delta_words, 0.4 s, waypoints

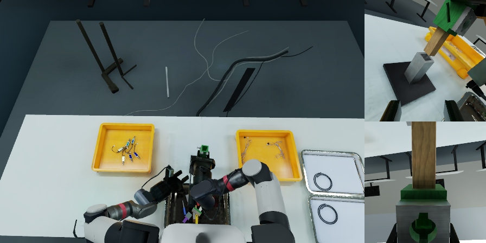R 88 1106 378, 8 33 94, -99 -11 12, 36. L -13 1213 290, 76 25 60, 64 -49 -60, 45. Camera 1309, -2 89 45, 100 2 0

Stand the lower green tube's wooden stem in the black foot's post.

R right 2 down 8 tipaway 0 close 36 L left 1 down 1 away 1 tipaway 0
